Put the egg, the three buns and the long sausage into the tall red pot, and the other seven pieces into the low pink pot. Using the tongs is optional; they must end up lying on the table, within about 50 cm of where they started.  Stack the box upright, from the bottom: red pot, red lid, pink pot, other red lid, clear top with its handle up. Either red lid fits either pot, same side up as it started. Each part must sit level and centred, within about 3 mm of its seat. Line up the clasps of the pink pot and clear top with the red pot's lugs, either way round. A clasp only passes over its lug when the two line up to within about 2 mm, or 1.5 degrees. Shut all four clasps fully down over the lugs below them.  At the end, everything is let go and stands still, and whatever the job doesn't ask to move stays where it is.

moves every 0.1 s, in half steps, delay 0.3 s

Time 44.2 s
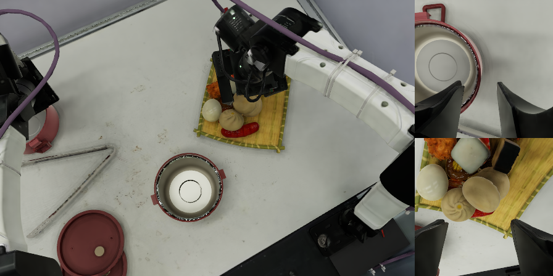C575 R524666321496597525598498522076 L405671321463576554583501556039

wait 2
L489518503
L479536509
L475550512
L478562515
L481562510
L485556508
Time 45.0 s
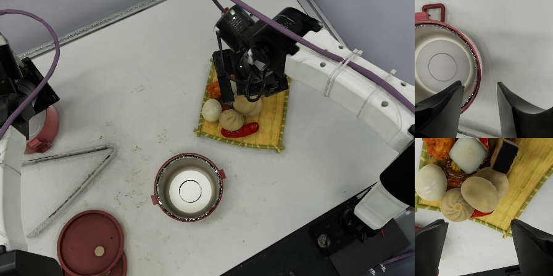C575 R525666321497597526598498522076 L405672321463576554583501556039

L489542503
L493528505
L493520505
L494518503
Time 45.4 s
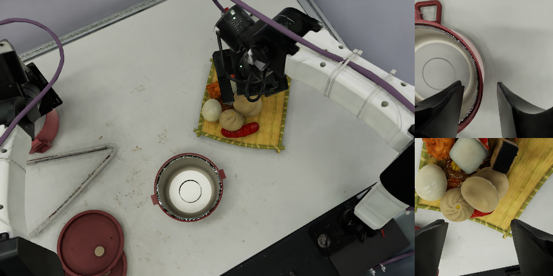C575 R525666321497597526598498522076 L404680322463577553583501556039

L493518501
L494518499
L496512498498500499460
L498508499498500499460
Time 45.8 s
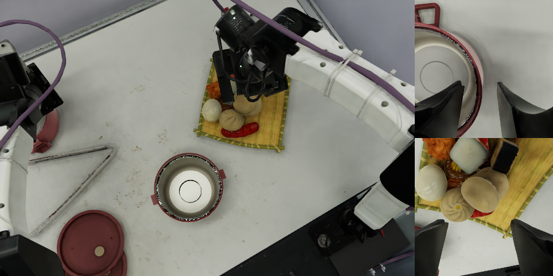C575 R525666321496597526598498522076 L403681323463576554583501556039

L503504499498500499474
L503502499498500499492
L503502499498500499492
L503502499498500499492
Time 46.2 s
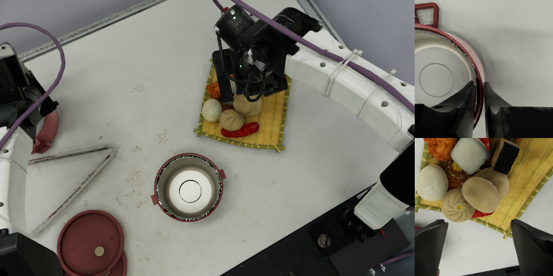C575 R524666321496597526598498522076 L402682323463576554583501555009

L504476500
L506450501
L509426500
L511406501
L506414501
L502428501507498504492
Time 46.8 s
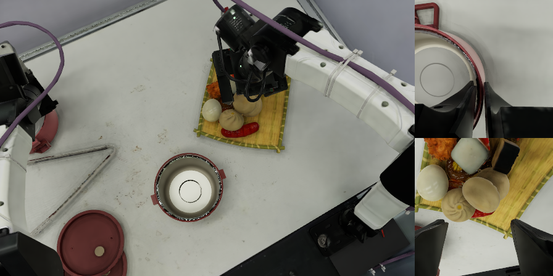C575 R524666321496597526598498522076 L402682323464577553583501555009

L501452498505498503492
L502462496
L500460500505498503492
L501458503507498504492
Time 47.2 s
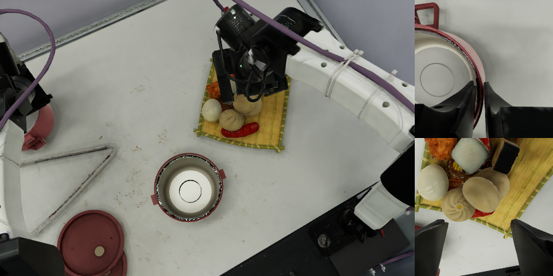C575 R524666321496597526598499522076 L403675323465578552584501555009

L500456504509498505492
L498456508509498505492
L498458508509498505492
L498458508509498505492
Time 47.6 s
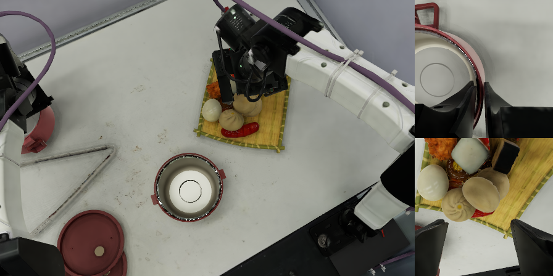C575 R524666321496597526598499522076 L403676322465579550584502555009

L499464506507498504492
L499472502505498503492
L497474501505498503492
L496482500
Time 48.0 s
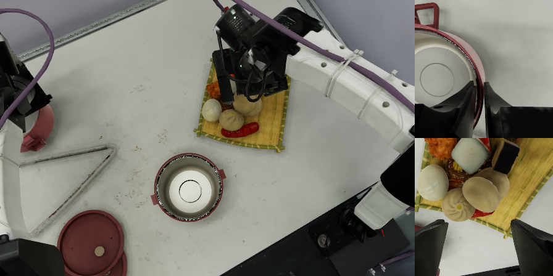C575 R524666321496597526598499522076 L403674323465578551583501555009

L496492500
L498504499
L498512499
L500514500
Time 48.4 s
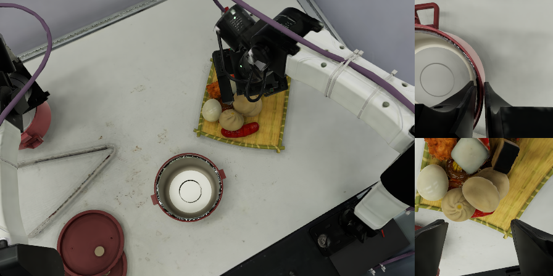C575 R524666321496597526598499522076 L403670323463576553583501556009

L500514500
L500514500
L498514499
L500514500
L500512500
L500512500
L500512500
L524502502497514501492
L551490503496530500492
L577478505495546502492
L598456508497558501492
L611446506497566501492
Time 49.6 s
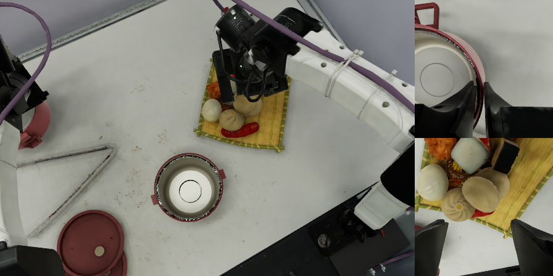C575 R524666321496597526598498522076 L403670323463576553583501555009

L612442499497568501492
L607450492496568500492
L605464487493568501492
L605476482493570501492
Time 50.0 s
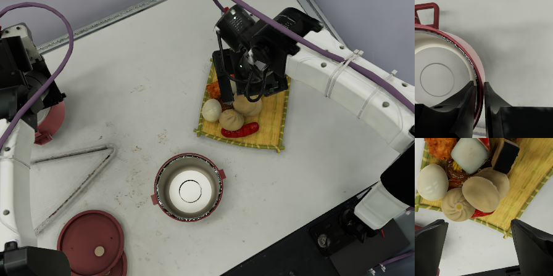C575 R524666321496597526598498522076 L415669325475578558593503536009

L606482480493570501492
L608482477494570499492
L609478475496570498492
L608476472497570496492
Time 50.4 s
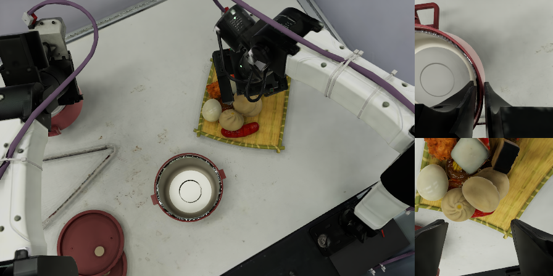C575 R524666321496597526598498522076 L429666326491579561600504509009

L609474468497572496492
L609474466497572494492
L610474464497572494492
L611480463498572492492
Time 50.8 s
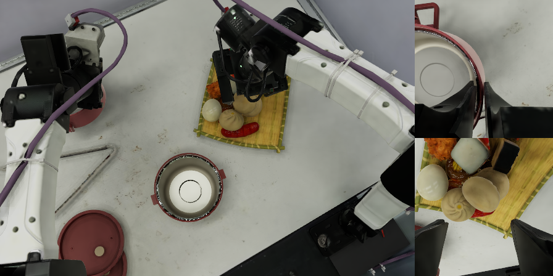C575 R524666321496597526598498522076 L442667324508581559598504480009

L611484463500572491492
L608502465504568489492
L602520462505566487492
L583524465504554489492
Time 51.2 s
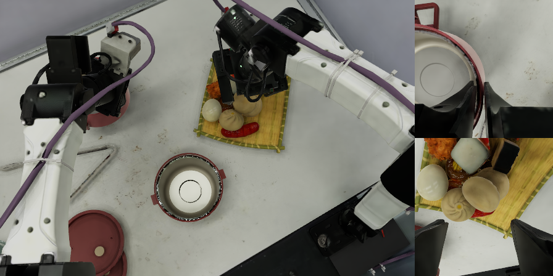C575 R524666321496597526598498522076 L456668321525582551588502453009

L577524471508552486492
L578518483515550485492
L570510488518546485492
L562508491515538485492
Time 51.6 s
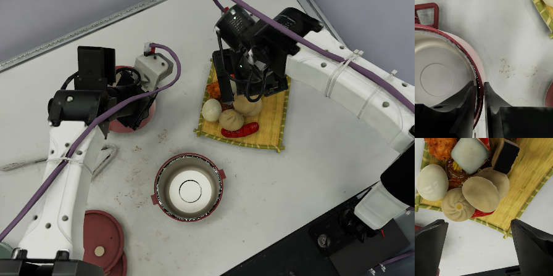C575 R524666321496597526598498522076 L468675315538583540574498433009

L553504495515530485492
L544512494509524484492
L537520491505518487492
L532516488500516487492
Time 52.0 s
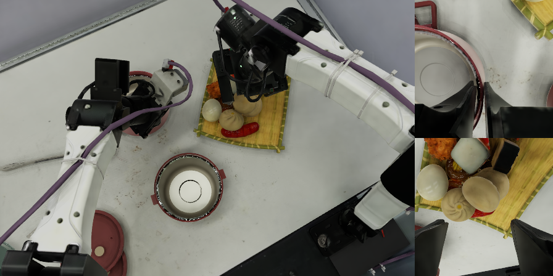C575 R524666321496597526598498522076 L474682314545581537563500423009

L529512484498514487492
L527512483497514489492
L527512483494514490492
L527512480494514490532
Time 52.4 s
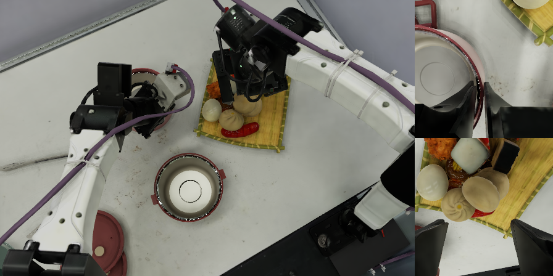C575 R524666321496597526598498522076 L476682315547579540561504421009

L527510480494514490532
L524510481494512490528
L519512481493508492500
L510482485492504493500
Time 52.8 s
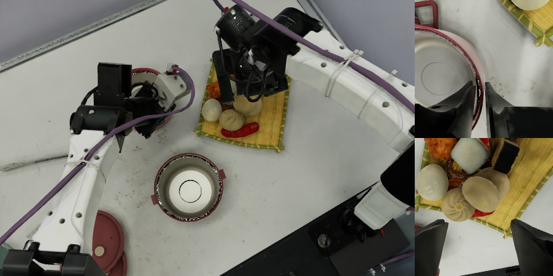C575 R524666321496597526598498522076 L476682315548578540559504420024

L505452491493502496500
L499418493
L499390497
L478416470493486501500
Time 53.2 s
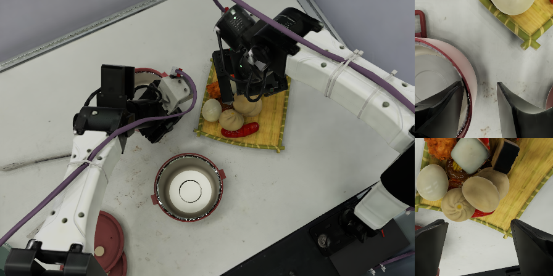C575 R524666321496597526598498522076 L479682313553577536556501417039

L457452438487476502500
L449484427482470504500
L439488428486464504500
L424484447494456506500
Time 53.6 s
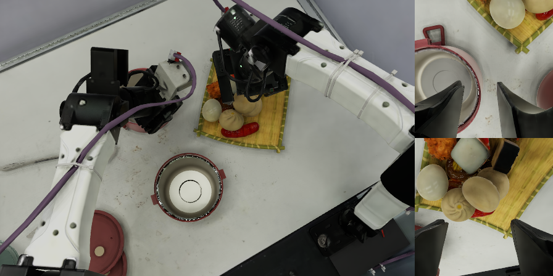C575 R524666321496597526598498522076 L480669314554575538555502417039

L415494442493452508500
L412494445495450509500
L413492450499448511500
L417496448499448511500
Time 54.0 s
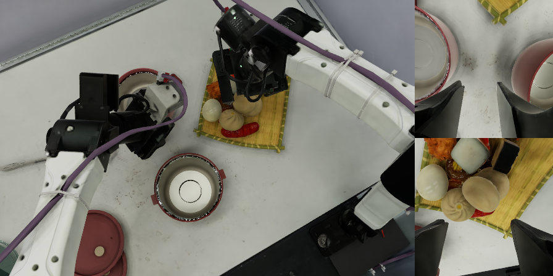C575 R524666321496597526598498522076 L475670299551579535563494423039

L415496447497448510484
L415498447497448510484
L413500446497448510488
L412502443497448510500
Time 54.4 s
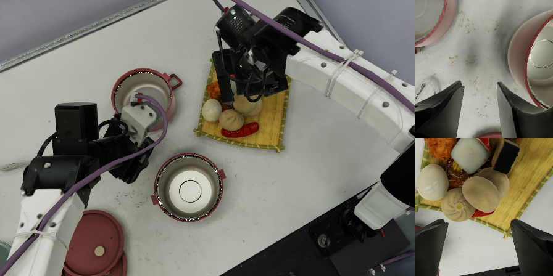C575 R524666321496597526598498522076 L465671288542581540576493436037

L413504442494448511500
L415504442494450511500
L414506440494450511500
L415508435493450510500
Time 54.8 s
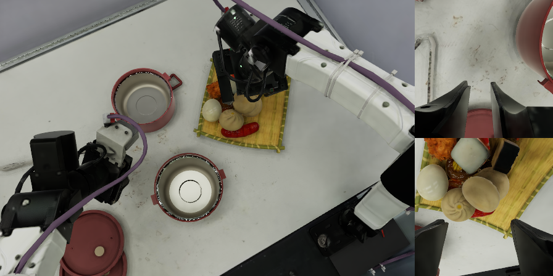C575 R524666321496597526598498522076 L456672277532584545587493451024

L415508434493448510500
L415508434493448510500
L417510430490450510500
L418512428490450510500
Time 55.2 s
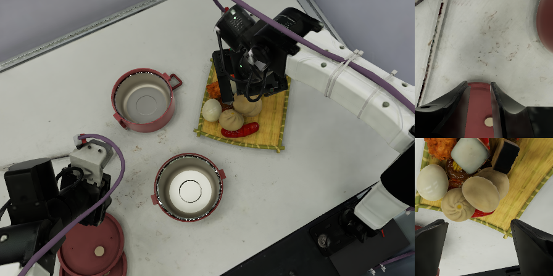C575 R524666321496597526598498522076 L446674266522586547595493468024

L418512426488450509500
L425514425488454509500
L433514431486458508500
L445514438487462507500
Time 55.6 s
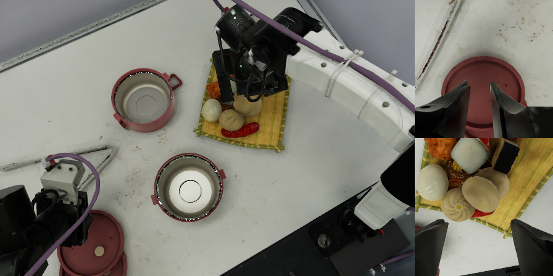C575 R524666321496597526598498522076 L436675256511587548599495487024

L459512450486470504500
L463512455486472504500
L466510459488476505500
L467510459488476505500
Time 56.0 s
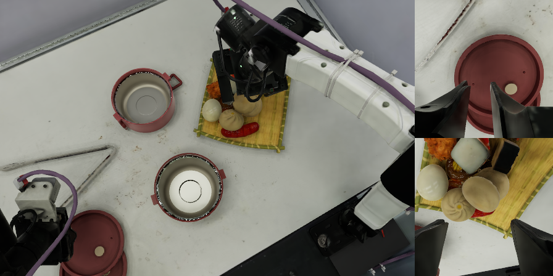C575 R524666321496597526598499522076 L428676248502588548600497502024

L469510460488476505500
L470508463488478505500
L472510464489478503500
L473510462487478502500
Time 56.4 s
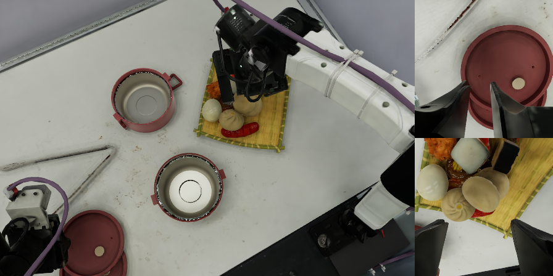C575 R524666321496597526598498522076 L425676245499588547600497508024

L473510465489480503500
L478508470489482503500
L482506474489484503500
L485506478489486503500
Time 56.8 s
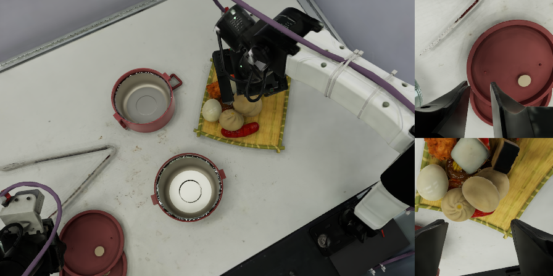C575 R524666321496597526598498522076 L423677242497589546599498512024

L485506478489486503500
L485504478491486504500
L484504480491486504500
L487504482492488502500
L491504488495490502500
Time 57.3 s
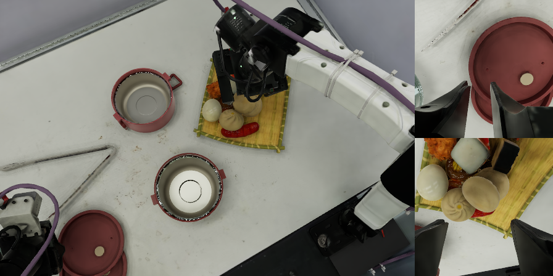C575 R524666321496597526598498522076 L423677241496589545599498514024

L495502493497494501500
hold
hold
hold
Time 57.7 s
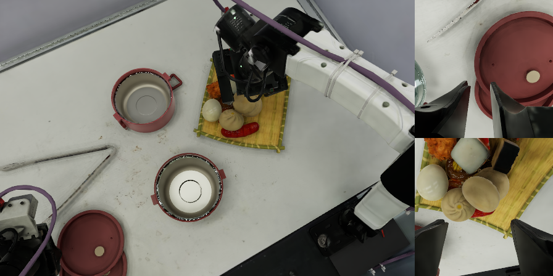C575 R524666321496597526598498522076 L421678239492591542598500519024

hold
R501504503500514500500
R502508505500528500500
R503512506500542500500
R506516510499552497500
R508518511499558497500
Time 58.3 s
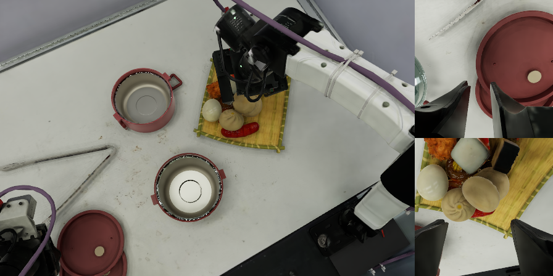C575 R524666321496597526598499520076 L421678239492591541598500520024

R510522510498560495500
R509524512498562495500
R510522515498562495500
R509520516500562496500
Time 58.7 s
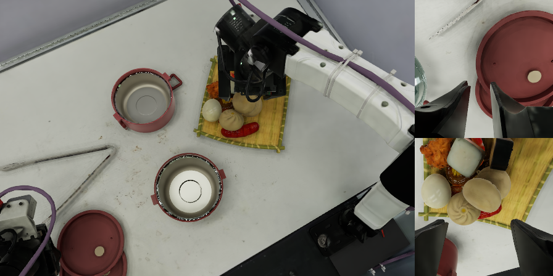C575 R524667321500596526600500500076 L421678239492591541598500520024

R508516518500562496500
R507524520502556496500
R506534519502552496500
R508548515503538495500
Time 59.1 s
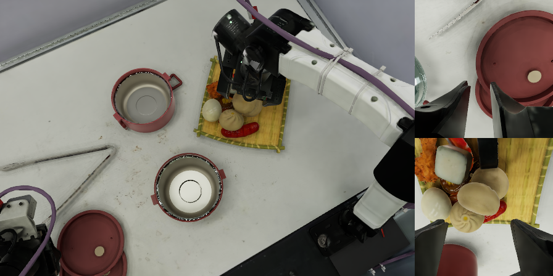C575 R525670321507597524597499474076 L421678238492591541598500520024

R508562511501526494500
R509554509499514493500
R506540510501510494500
R504524514503508495500
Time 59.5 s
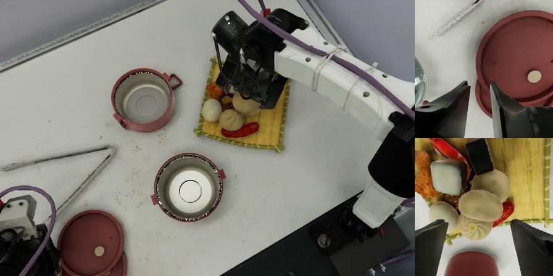C575 R525673323511597522589500455076 L421678239492591541598500520024

R505518512503506495500
R509516509501506494500
R510516507501504494500
R509514505499504493494
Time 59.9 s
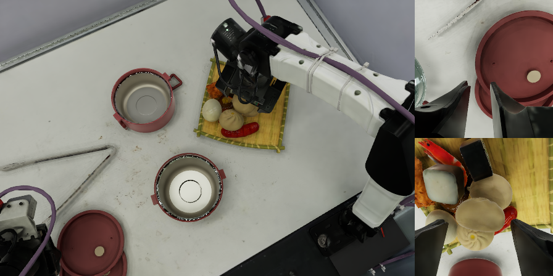C575 R525677323512597522588500453076 L421678239492591541598500520024

R507512504498504495494
R504506502499502497488
R502500501500500500488
R500494500500500500488
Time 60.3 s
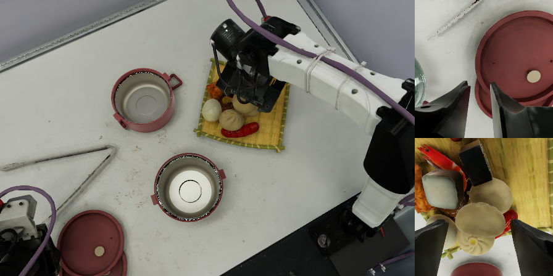C575 R525678324514596522587498451073 L421678239492591541598500520024

R500494500500500500488
R500494500500500500488
R500494500500500500488
R500494500500500500488
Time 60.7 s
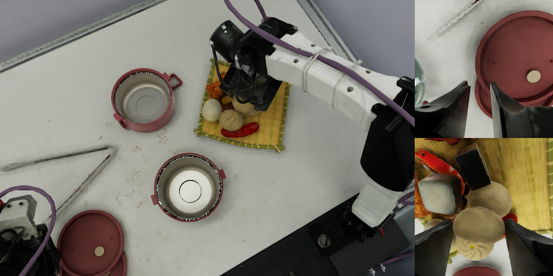C575 R526680324516596522587497450058 L421678239492591541598500520024

R500494500500500500488
R498494499500500500494
R497494501501500503494
R497462501501498503494
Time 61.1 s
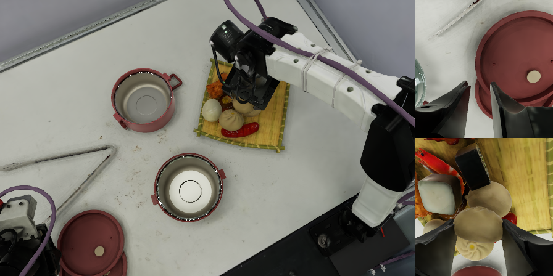C575 R526680324516596522587497450049 L421678239492591541598500520024

R495428502501498503504
R486390488505486503500
R480370471505474503500
R477382446504460500500
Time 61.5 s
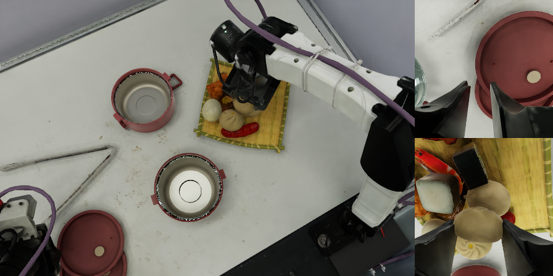C575 R526678324516596521587496450049 L421678239492591541598500520024

R470390429507448499500
R468412425509442500500
R468428428511440501500
R466448436511440501500
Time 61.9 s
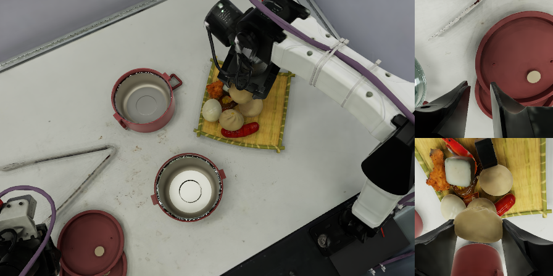C575 R522662323512596526591500458049 L421678239492591541598500520024

R462462440512440502500
R457474440513440505500
R454484443515438506500
R454490443516438509500
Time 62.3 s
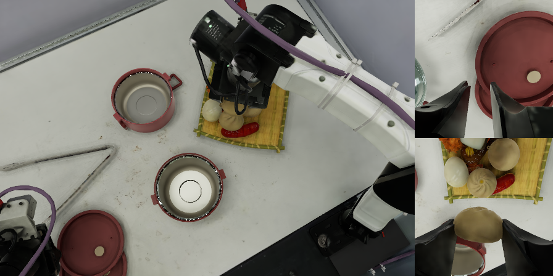C575 R516652312504595531599501484049 L421678239492591541598500520024

R449492447516438509500
R445494447517438511500
R440492447517438511500
R441494445517438511500
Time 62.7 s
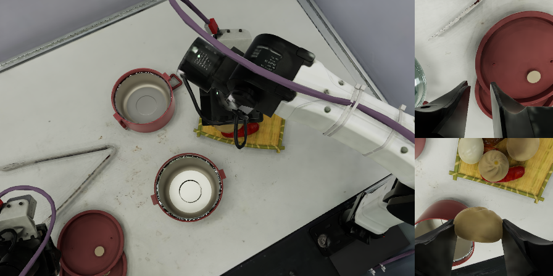C575 R511651302494593535599501512049 L421678239492591541598500520024

R439490444514438512500
R440492442514436512500
R440494442513436514500
R439502437513436514500
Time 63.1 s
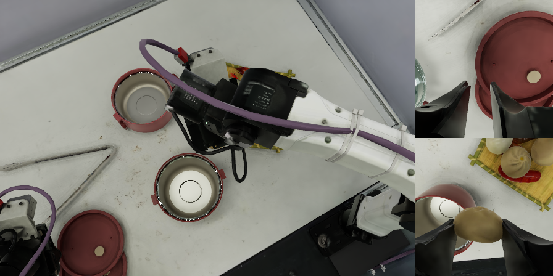C575 R505651294483591537592501539049 L421678239492591541598500520024

R438506434510436515500
R449502452508450515500
R450502457506454515500
R455502462505458516500
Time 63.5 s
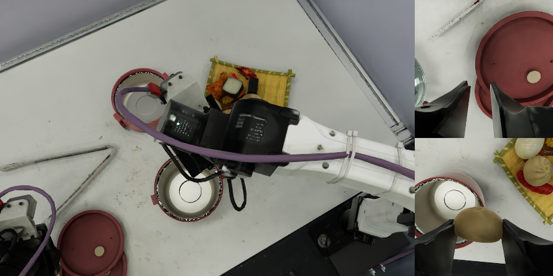C575 R499652286473589536578498563049 L421678239492591541598500520024

R454504459505458516500
R458502459503464515500
R461498463503468515500
R464496469503472515500
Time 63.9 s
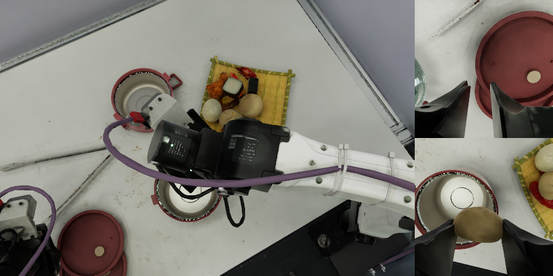C575 R494655281465588533565497576049 L421678239492591541598500520024

R467500468501474514500
R469500469501474514500
R469498469501476514500
R469498469501476514500
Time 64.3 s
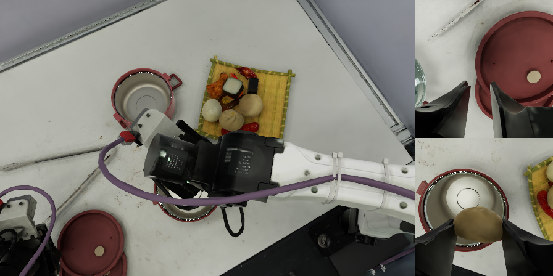C575 R492656278461587530556496583049 L421678239492591541598500520024

R471496470500478513500
R475496475500482513500
R477494479498484512500
R481494481498488512500
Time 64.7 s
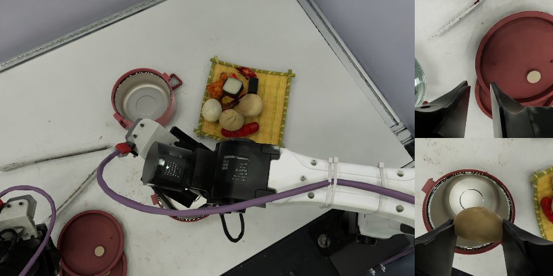C575 R490658276458586529550495587049 L421678239492591542598500520024

R481492481498488512500
R483492482498488512500
R483492482498488512500
R484490484499490511500
